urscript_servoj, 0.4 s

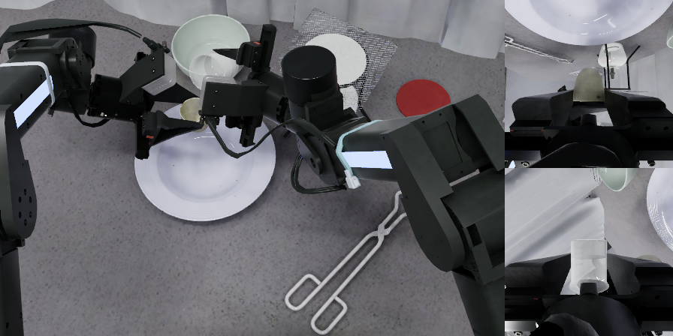R joints 26 141 86 42 -22 -63, 549 73 196, 65 72 -23, -53 23 -81, 46. L joints 4 144 113 -47 63 81, 502 112 157, 8 -89 -45, 100 9 1, 41. Camera 3 -3 877, 49 4 -87, 0 -100 -4
servoj([0.4466, 2.4591, 1.5046, 0.7334, -0.3775, -1.0990]) # right
rq_move(124) # right
servoj([0.0679, 2.5097, 1.9639, -0.8199, 1.1006, 1.4130]) # left
rq_move(137) # left

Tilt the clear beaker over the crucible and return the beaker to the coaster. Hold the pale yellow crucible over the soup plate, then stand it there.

servoj([0.4364, 2.4412, 1.5287, 0.6570, -0.3960, -0.7815]) # right
rq_move(254) # right
rq_move(255) # left
